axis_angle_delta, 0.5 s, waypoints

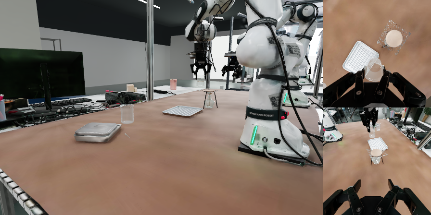R 403 -257 225, 15 63 -76, 97 -23 0, 87. L 461 105 227, -2 -2 -100, -77 -64 3, 54. Camera -121 1322 310, 58 -78 -21, -80 -60 0

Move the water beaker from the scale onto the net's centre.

right position: 0.0 0.0 0.0; gripper: 8.8
left position: -0.2 -13.3 -0.6; rotation: 0.64 -0.57 -0.51 2.0; gripper: 1.4
